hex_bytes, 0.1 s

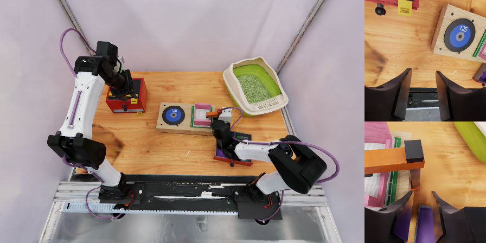R 183 784 440, 11 38 92, 99 -9 -8, 26. L -235 582 466, 11 90 43, 97 -20 17, 39. Camera 854, -1 86 50, 100 2 0

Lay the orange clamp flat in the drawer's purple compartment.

8008008008078087F7B4A80080080080080080089A
